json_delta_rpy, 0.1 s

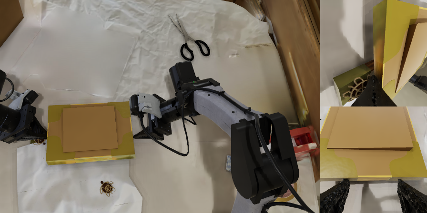R 342 -103 48, -5 72 -69, 100 2 -5, 70. L 324 143 34, -11 -70 -71, 9 -72 69, 0. Camera 5 -12 857, 43 -18 -89, -8 -98 16

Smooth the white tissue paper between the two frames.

{"right": {"position": {"x": -12.3, "y": 4.9, "z": -0.3}, "rotation": {"roll": 0.0, "pitch": 0.0, "yaw": -0.2}, "grip": 0.75}, "left": {"position": {"x": -12.6, "y": 5.2, "z": 0.2}, "rotation": {"roll": -0.4, "pitch": -0.2, "yaw": 0.0}}}
